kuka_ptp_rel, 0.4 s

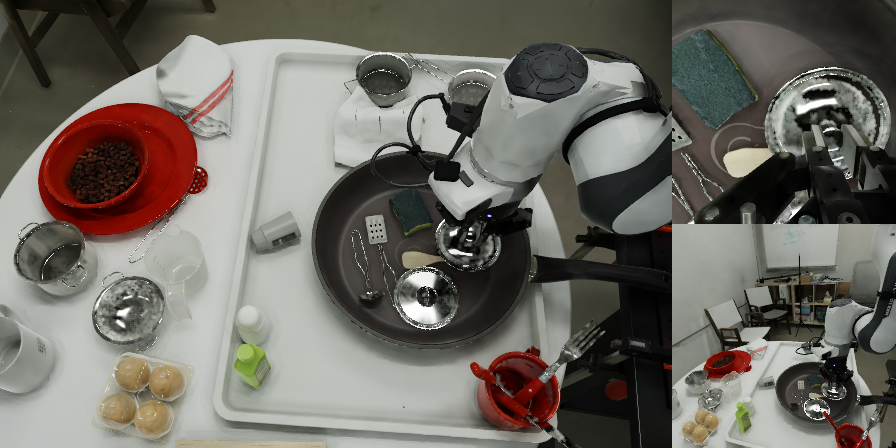R joints -27 25 11 -148 -28 172 -72, 408 -72 55, 0 1 -100, -99 12 0, 19. Camera 557 303 785, 6 -45 -89, -99 -13 -1

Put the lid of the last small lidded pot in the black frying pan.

PTP_REL {A1 0.24, A2 0.25, A3 -0.22, A4 0.05, A5 0.01, A6 0.20, A7 0.03}
GRIP(0.3)
